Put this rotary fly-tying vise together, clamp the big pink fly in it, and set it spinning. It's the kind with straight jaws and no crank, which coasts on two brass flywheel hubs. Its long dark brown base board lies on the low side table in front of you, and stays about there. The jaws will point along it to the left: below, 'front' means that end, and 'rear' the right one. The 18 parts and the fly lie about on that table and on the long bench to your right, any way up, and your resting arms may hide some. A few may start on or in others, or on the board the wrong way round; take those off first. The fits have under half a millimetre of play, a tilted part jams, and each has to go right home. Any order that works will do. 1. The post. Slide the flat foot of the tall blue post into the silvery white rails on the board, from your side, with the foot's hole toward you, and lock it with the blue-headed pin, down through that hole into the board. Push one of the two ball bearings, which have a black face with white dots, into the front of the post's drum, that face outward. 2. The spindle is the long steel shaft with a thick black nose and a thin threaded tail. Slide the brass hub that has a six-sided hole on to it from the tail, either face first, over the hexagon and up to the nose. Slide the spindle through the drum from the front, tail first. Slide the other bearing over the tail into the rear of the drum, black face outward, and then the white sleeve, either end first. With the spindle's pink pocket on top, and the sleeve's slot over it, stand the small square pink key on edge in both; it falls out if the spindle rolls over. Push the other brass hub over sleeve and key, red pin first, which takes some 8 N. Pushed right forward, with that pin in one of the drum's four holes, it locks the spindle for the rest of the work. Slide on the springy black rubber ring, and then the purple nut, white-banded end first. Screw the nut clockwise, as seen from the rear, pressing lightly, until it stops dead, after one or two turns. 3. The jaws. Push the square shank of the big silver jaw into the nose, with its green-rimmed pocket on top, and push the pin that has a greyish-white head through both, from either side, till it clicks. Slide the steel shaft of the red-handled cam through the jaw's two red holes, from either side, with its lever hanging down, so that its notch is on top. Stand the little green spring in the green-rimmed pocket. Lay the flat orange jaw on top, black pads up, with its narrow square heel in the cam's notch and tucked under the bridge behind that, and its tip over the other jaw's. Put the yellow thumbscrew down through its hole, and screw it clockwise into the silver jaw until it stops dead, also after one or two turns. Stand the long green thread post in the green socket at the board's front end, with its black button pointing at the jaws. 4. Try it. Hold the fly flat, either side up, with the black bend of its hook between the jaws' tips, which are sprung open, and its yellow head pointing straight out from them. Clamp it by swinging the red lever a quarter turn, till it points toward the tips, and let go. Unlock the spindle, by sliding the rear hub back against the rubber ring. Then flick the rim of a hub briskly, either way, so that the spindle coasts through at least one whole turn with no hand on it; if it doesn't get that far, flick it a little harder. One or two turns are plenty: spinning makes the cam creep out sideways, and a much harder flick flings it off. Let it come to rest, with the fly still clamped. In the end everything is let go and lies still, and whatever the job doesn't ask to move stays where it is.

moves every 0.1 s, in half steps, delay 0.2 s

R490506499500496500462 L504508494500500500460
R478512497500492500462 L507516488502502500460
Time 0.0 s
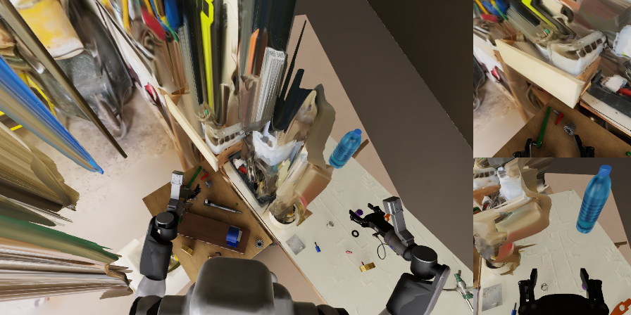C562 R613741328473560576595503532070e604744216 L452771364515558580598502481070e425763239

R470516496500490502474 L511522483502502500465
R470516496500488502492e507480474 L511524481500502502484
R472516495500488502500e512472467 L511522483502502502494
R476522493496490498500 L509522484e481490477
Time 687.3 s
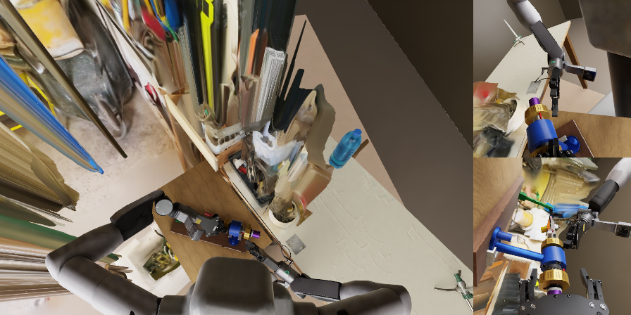C562 R511778303420482557492409460070e617731253 L493768316581554479451544425000e384705278

L519454565e526506535
L509480526e508508510
hold
hold
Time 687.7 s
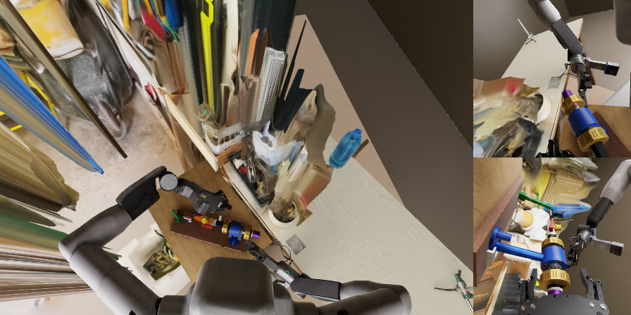C562 R511778303420482557492409460070e617731253 L497757333581555480452545425000e390705287

hold
hold
hold
hold
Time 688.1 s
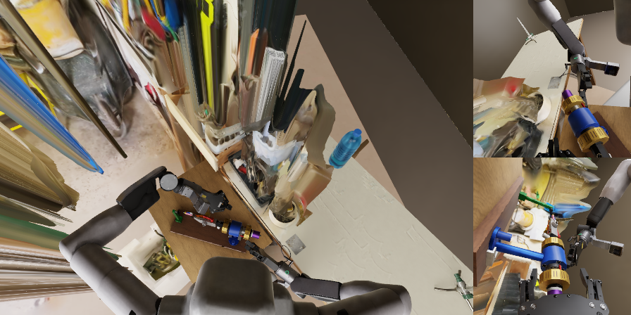C562 R511778303420482557492409460070e617731253 L497757333581555480452545425000e390706287

hold
hold
hold
hold
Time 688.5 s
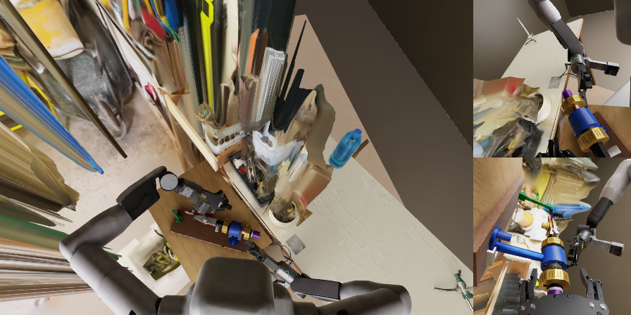C562 R511778303420482557492409460070e617731253 L497757333581555480452545425000e390706287

hold
hold
hold
hold
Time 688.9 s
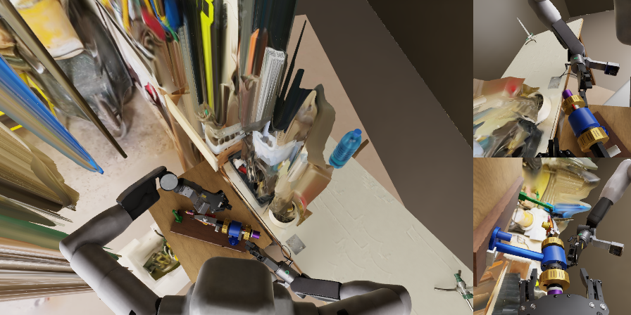C562 R511778303420482557492409460070e617731253 L497757333581555480452545425000e390706287

hold
hold
hold
hold
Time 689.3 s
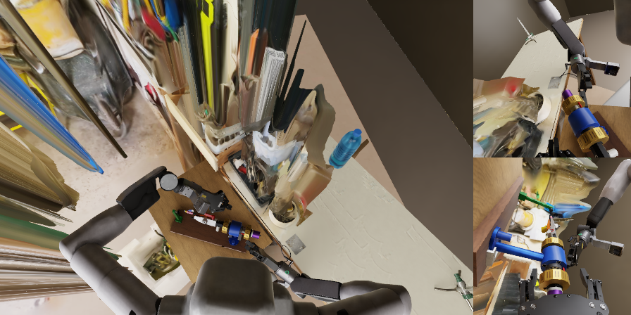C562 R511778303420482557492409460070e617731253 L497757333581555480452545425000e390706287

hold
hold
hold
hold
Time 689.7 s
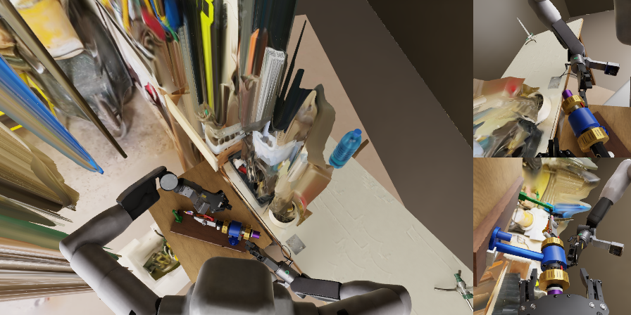C562 R511778303420482557492409460070e617731253 L497757333581555480452545425000e390706287

hold
hold
hold
hold
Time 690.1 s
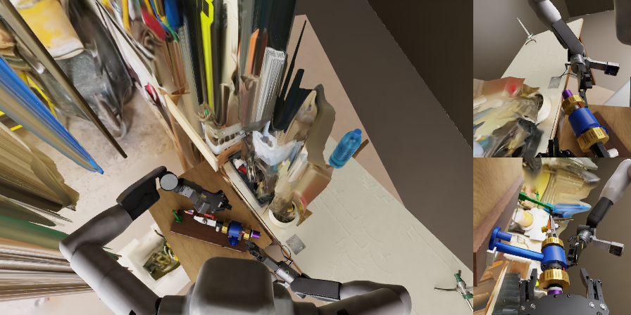C562 R511778303420482557492409460070e617731253 L497757333581555480452545425000e390706287

hold
hold
hold
hold
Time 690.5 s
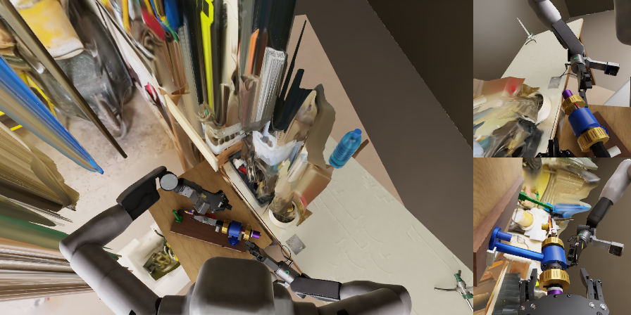C562 R511778303420482557492409460070e617731253 L497757333581555480452545425000e390706287

hold
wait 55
L493492472504508504540
L487484443508516508540
L484476431510518507540
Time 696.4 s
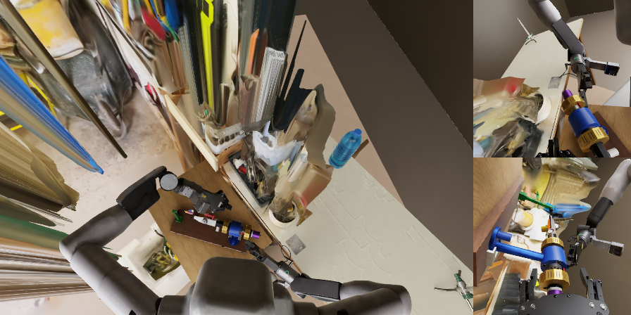C562 R511778303420482557492409460070e617731253 L497757332581555480450545426004e389705287

L490480454508512504539
L492490454508512504526
L491498438510516507513
L490498424510520507500
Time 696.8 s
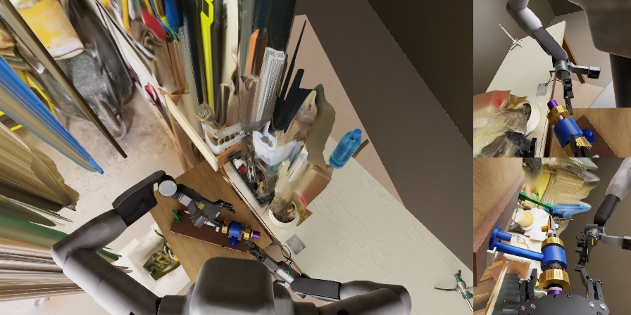C562 R511778303420482557492409460070e617731253 L495754321576560475441547434060e386703283

L494498452506514504500
L496510454506514506500
L495520444510516507500
L497520438508516506500
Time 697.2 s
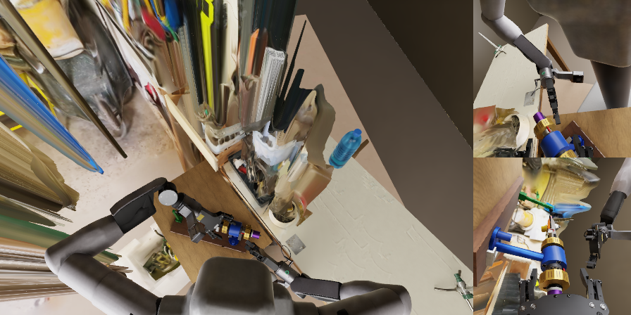C562 R511778303420482557492409460070e617731253 L493754309570565470432548444067e384701279

L498514456506512504500
L498516466506514506500
L498518470508516506500
L501516472506516506500
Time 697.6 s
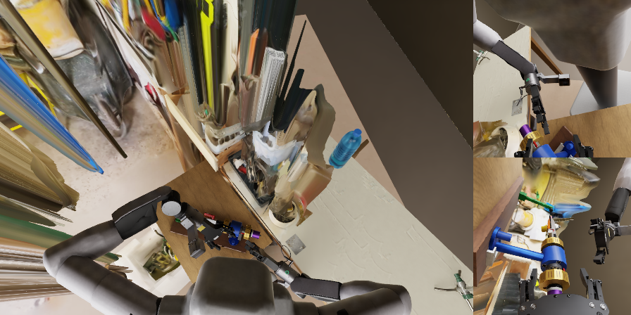C562 R511778303420482557492409460070e617731253 L493758300564570468425548454067e383701278

L501512476504514504500
L499508484504510502500
L501508490504510504500
L502512492506512506500
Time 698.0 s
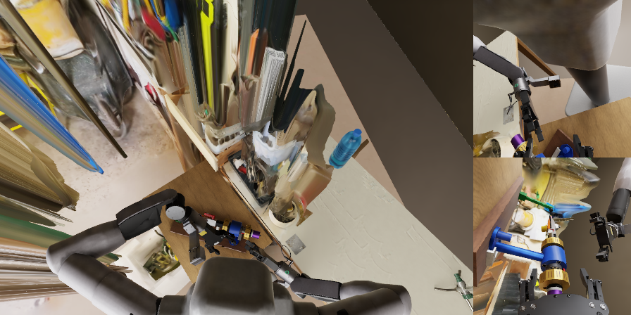C562 R511778303420482557492409460070e617731253 L493761296558574465419547464067e384702280

L504514494506514506500
L502514494506514506500e513488523
L504512496506512504500e511486521
L502506500504506502500
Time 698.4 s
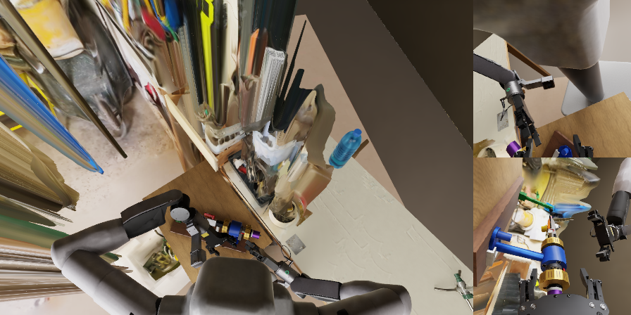C562 R511778303420482557492409460070e617731253 L493764294552577463415545473067e386702283

hold
hold
hold
L508498530508508498500
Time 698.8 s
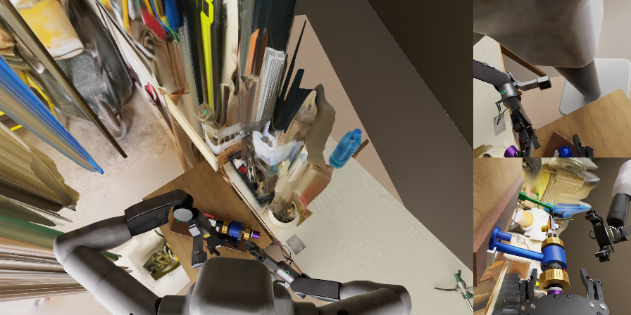C562 R511778303420482557492409460070e617731253 L493765294550578463413544477067e388701286

L517498557516516497500
L522498573518518497500
L517498549512510497500
L515496549512510497500
L517492561516516497500e534482536
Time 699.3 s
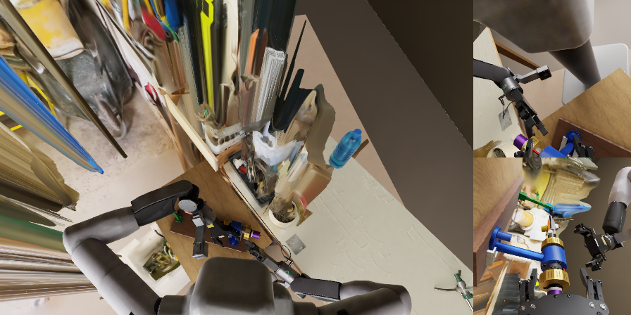C562 R511778303420482557492409460070e617731253 L496765304548581466413548490067e393700292

L522492575518516497500e540478542
L515494555514512499500
L513496553512512497500
L514500571516512499500
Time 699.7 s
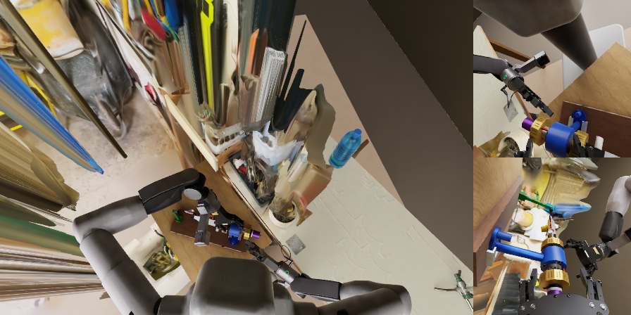C562 R511778303420482557492409460070e617731253 L500763315546583469414550504068e399698299

L516502575518514499500
L517496551512512497500
L509462560510504492500
L500432578509500486500e510472507
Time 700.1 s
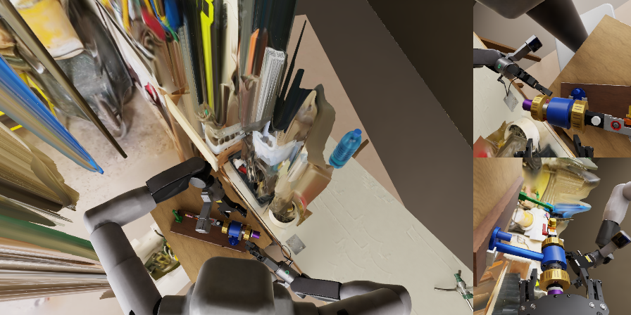C562 R511778303420482557492409460070e617731253 L502763328545585473415550518068e405698304

L476404571515498475500e473474481
L452398546521500471500
L461438524513498481500
L488478507504498494500
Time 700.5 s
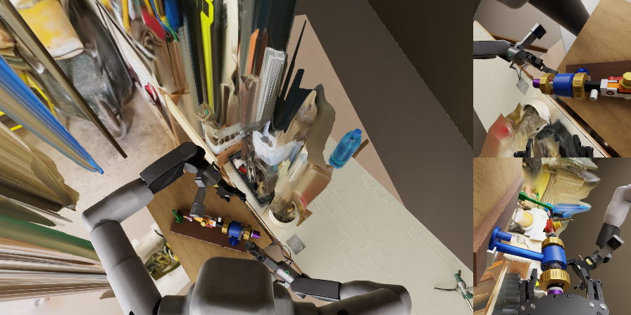C562 R511778303420482557492409460070e617731253 L500749340555581479423559524068e405695304

hold
hold
hold
hold
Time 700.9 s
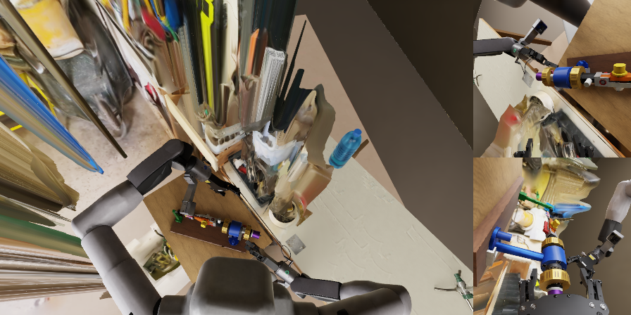C562 R511778303420482557492409460070e617731253 L497744342559579483426562526068e401694300

hold
hold
hold
hold
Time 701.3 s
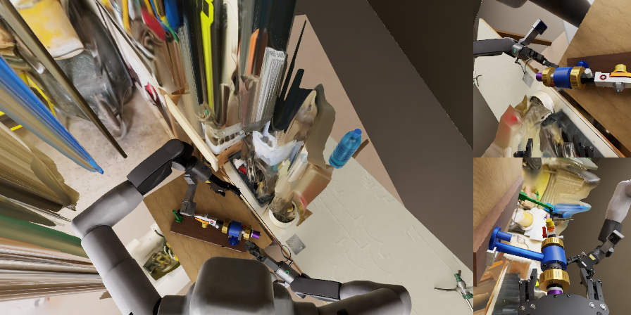C562 R511778303420482557492409460070e617731253 L497744342559579483426562526068e401694300

hold
hold
hold
hold
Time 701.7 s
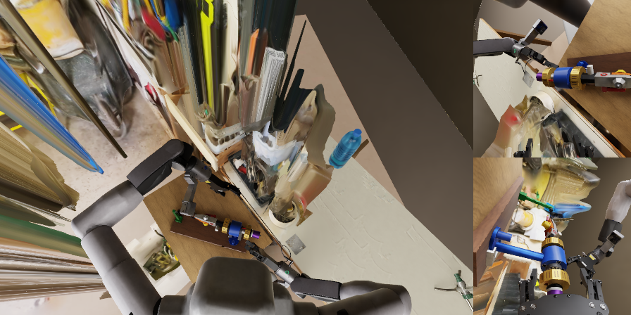C562 R511778303420482557492409460070e617731253 L497744342559579483426562526068e401694300

hold
hold
hold
hold
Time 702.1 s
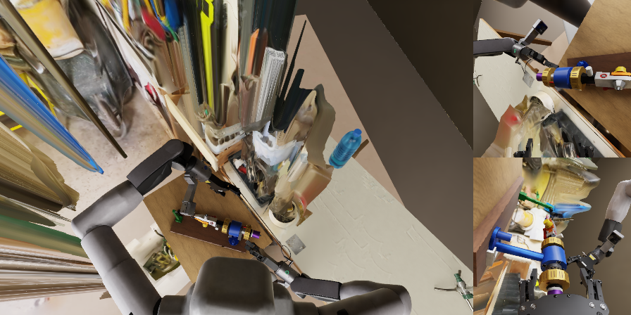C562 R511778303420482557492409460070e617731253 L497744342559579483426562526068e400694300

hold
hold
hold
hold
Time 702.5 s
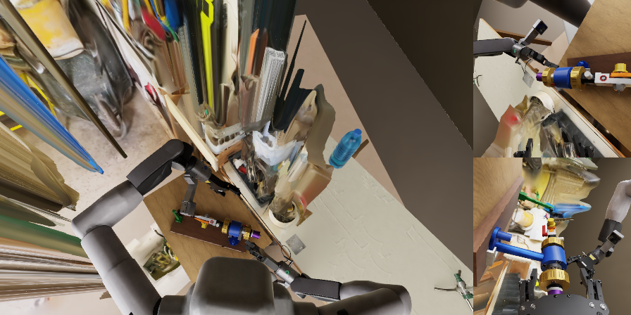C562 R511778303420482557492409460070e617731253 L497744342559579483426562526068e400694300

hold
hold
hold
hold
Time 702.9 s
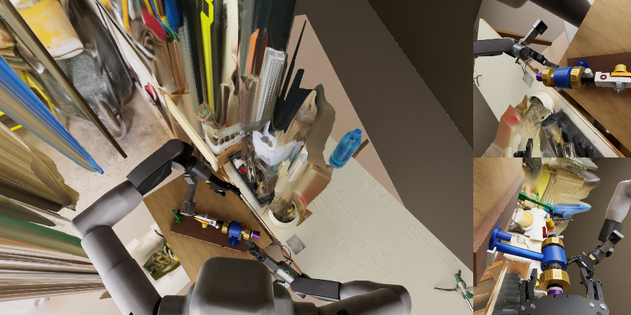C562 R511778303420482557492409460070e617731253 L497744342559579483426562526068e400694300

hold
hold
hold
hold
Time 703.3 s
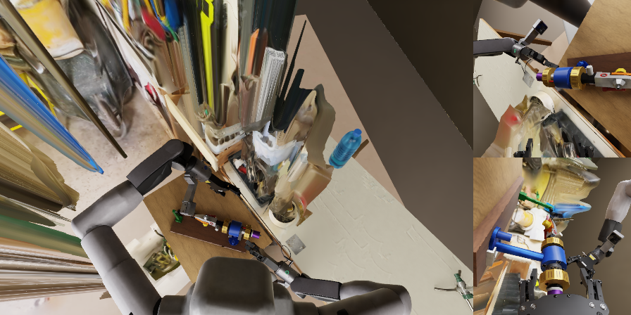C562 R511778303420482557492409460070e617731253 L497744342559579483426562526068e400694300

hold
hold
hold
hold
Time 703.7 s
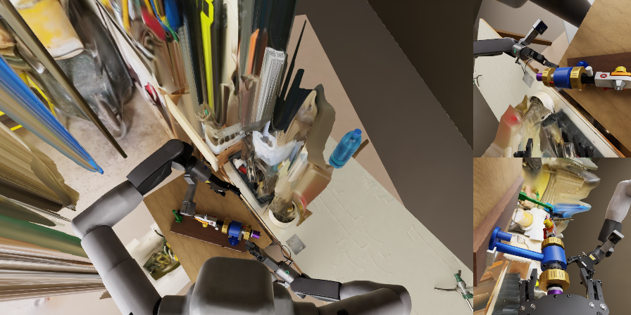C562 R511778303420482557492409460070e617731253 L497744342559579483426562526068e400694300

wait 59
R502502498 L497504490
R504502498 L497508478500500502500
R504502498 L497512472502502504500
R506502496 L496512470
R506502496 L497512472500502504500
